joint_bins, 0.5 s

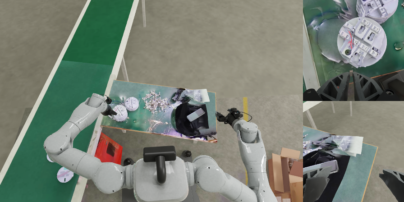R joints -143 -37 143 -117 60 37 17, 389 -442 219, 80 15 -58, 16 -99 -3, 79. L joints -9 -26 25 -91 -96 58 0, 462 300 121, 19 -15 -97, -43 -90 6, 4. Camera -105 27 1299, 49 -1 -87, -5 -100 -2

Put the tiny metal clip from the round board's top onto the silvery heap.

128 128 128 128 128 128 128 255 127 96 134 126 57 100 192 0
